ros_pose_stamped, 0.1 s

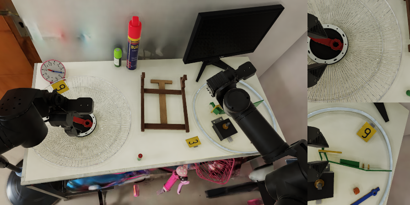R 530 -491 122, 14 -44 -89, -95 -32 1, 29. L 494 119 96, 15 -18 -97, -98 12 -17, 52. Camera 158 -11 893, 44 -20 -87, -15 -98 14
right_pose: {position: {x: 0.5301, y: -0.4906, z: 0.1216}, orientation: {x: 0.789, y: -0.567, z: 0.189, w: 0.142}}
right_gripper: {position: 0.0288}
left_pose: {position: {x: 0.4940, y: 0.1194, z: 0.0956}, orientation: {x: 0.655, y: -0.747, z: 0.117, w: 0.005}}
left_gripper: {position: 0.0523}

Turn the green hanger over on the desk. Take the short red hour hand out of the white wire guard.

right_pose: {position: {x: 0.5449, y: -0.5002, z: 0.1258}, orientation: {x: 0.764, y: -0.600, z: 0.176, w: 0.158}}
right_gripper: {position: 0.0284}
left_pose: {position: {x: 0.5045, y: 0.1140, z: 0.0927}, orientation: {x: 0.624, y: -0.777, z: 0.089, w: -0.003}}
left_gripper: {position: 0.0519}
